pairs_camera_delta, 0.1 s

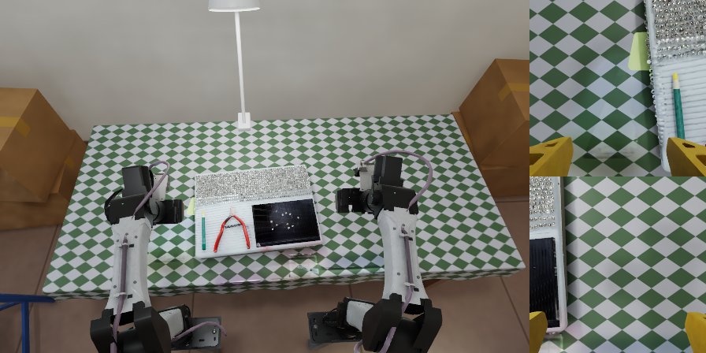R 266 68 888, -3 8 100, 100 -3 3, 90. L -279 97 882, -1 11 99, 100 -3 1, 60. Camera 981, 0 -53 -85

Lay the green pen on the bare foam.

R: position x=+0 y=+0 z=+0 grip=-1 | L: position x=+0 y=-7 z=-8 rotation rx=+1.7 ry=+0.4 rz=+0.5 grip=+1
